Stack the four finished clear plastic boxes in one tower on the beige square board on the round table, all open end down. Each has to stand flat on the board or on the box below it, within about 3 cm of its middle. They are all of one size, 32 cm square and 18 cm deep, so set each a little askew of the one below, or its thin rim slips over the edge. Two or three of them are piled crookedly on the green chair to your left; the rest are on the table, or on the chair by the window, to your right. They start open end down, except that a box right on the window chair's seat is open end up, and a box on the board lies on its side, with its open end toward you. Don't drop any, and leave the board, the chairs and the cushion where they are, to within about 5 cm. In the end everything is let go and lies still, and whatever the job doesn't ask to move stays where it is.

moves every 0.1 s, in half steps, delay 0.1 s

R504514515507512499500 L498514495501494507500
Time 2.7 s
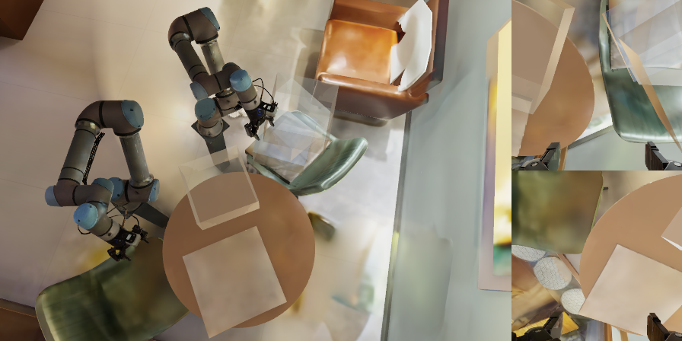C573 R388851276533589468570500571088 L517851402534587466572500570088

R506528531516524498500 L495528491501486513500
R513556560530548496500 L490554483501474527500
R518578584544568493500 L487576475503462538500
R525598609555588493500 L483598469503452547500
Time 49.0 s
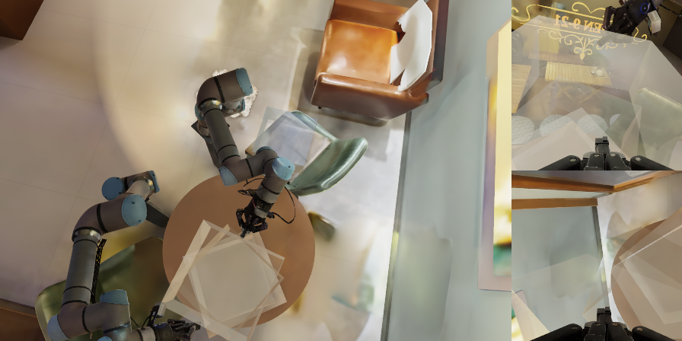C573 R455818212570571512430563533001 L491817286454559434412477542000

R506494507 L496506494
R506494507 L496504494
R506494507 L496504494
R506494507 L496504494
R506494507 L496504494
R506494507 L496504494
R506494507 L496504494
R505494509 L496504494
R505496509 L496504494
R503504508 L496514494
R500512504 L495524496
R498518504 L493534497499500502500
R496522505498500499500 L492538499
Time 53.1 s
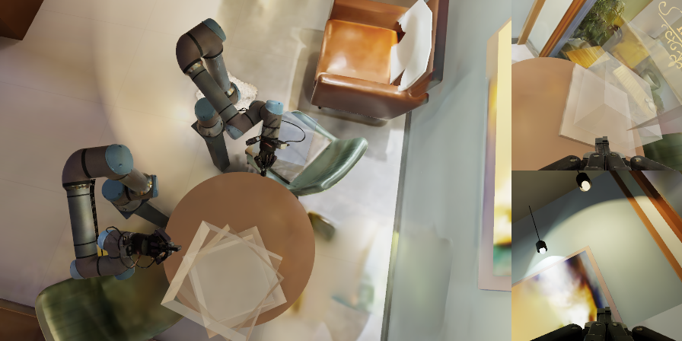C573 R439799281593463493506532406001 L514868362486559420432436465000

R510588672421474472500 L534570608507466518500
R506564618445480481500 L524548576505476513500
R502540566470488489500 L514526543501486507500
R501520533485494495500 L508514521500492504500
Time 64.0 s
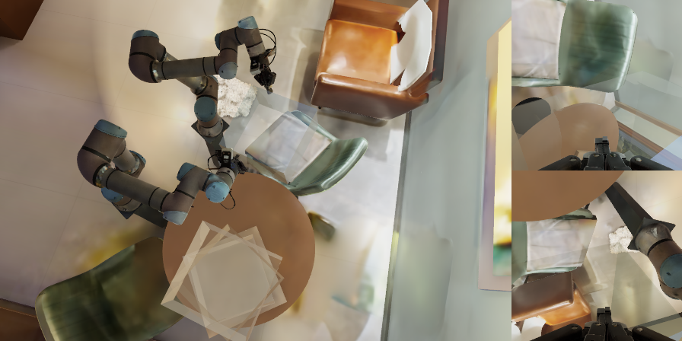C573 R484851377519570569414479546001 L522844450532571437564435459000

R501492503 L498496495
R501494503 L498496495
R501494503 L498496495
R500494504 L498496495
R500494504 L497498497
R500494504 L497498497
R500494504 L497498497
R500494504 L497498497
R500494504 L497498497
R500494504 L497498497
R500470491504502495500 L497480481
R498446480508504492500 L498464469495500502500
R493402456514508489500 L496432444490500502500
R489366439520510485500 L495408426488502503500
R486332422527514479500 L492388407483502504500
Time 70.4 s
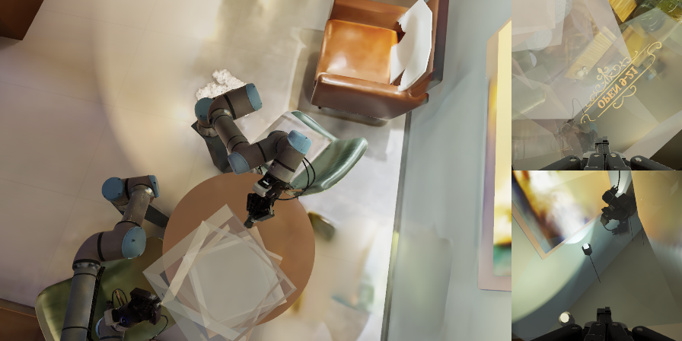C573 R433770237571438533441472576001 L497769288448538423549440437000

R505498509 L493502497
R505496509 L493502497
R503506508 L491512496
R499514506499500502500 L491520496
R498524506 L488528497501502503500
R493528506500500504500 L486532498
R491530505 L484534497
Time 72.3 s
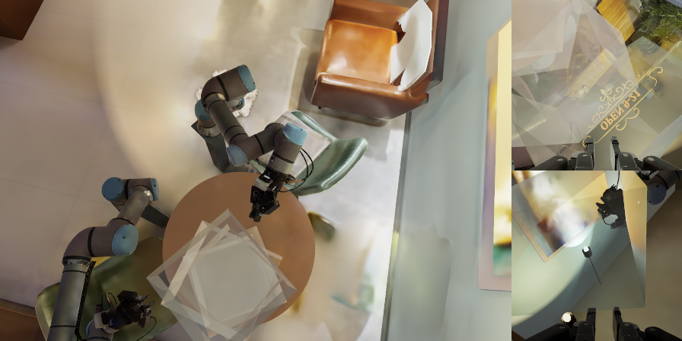C573 R420781235572439533441470575027 L503782297459546421552441438027

R457522503500502500540 L502510562487524520540
R474512504500500500540 L498502540488522519540
R486506503500500500537 L496496524492518514537
R492502503500500500531 L499498513494510508531
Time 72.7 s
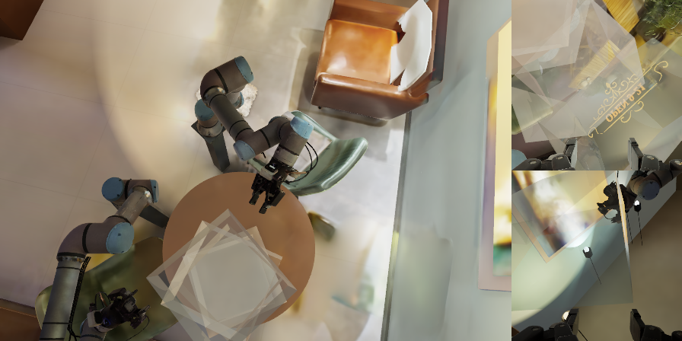C573 R414784235573439532441470575069 L504784306450540423551441437068

R495498502500500500519 L500502504498506506519
R497498503498500499506 L501502503499502502506
R498498504
hold
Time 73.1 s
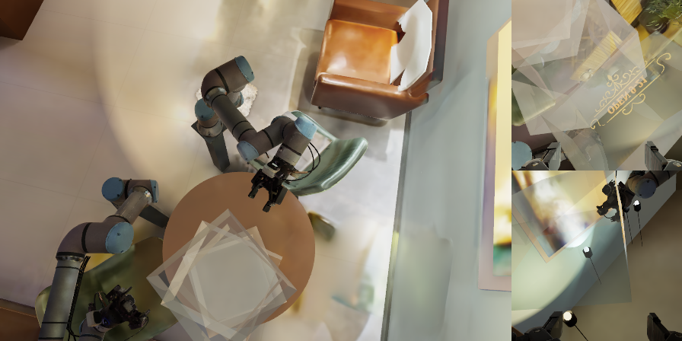C573 R413784235573439532441470575088 L504783307447538424550442436087

hold
hold
hold
hold
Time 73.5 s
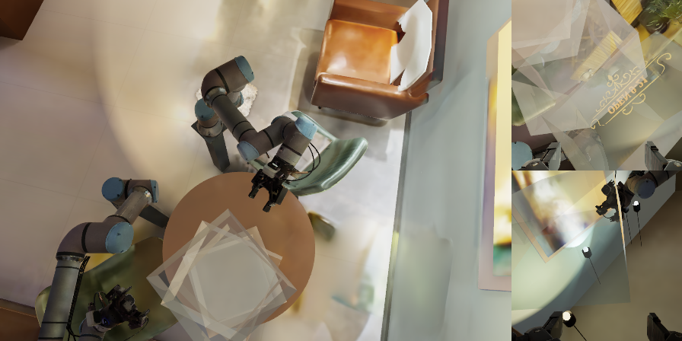C573 R413784235572439533441470575088 L504784307447538424550442436087

hold
hold
hold
hold
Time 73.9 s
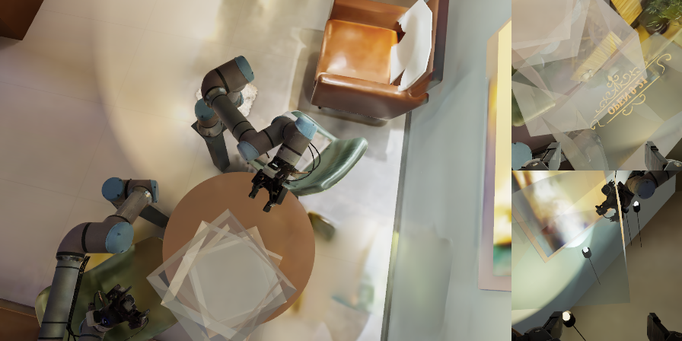C573 R413784235572440533441471575088 L505784307448538424550442436087

hold
hold
hold
hold
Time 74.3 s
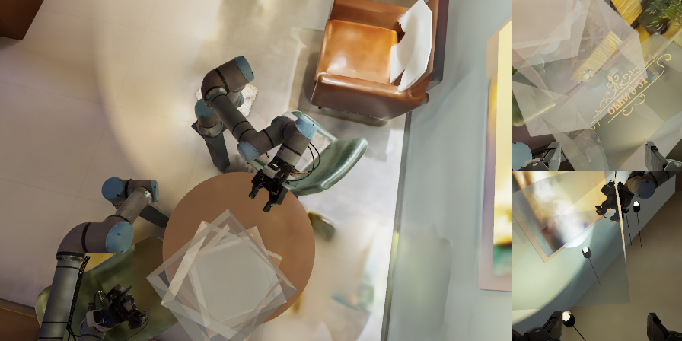C573 R413784235572440533441471575088 L504784306448538424550442436087

done
